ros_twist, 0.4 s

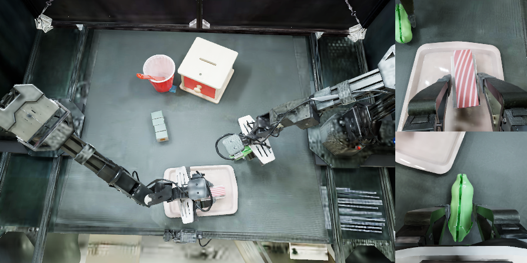R -60 -161 20, -14 26 -96, 89 46 0, 31. L -195 -60 37, 15 -79 -59, -98 -19 0, 34. Camera -311 -21 878, 34 1 -94, 4 -100 0

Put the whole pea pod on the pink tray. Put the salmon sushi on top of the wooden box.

right_twist: {linear: {x: -0.012, y: 0.007, z: 0.047}, angular: {x: 0.01, y: 0.01, z: 0.04}}
right_gripper: {position: 0.012}
left_twist: {linear: {x: 0.070, y: 0.041, z: 0.074}, angular: {x: 0.03, y: 0.00, z: 0.38}}
left_gripper: {position: 0.016}
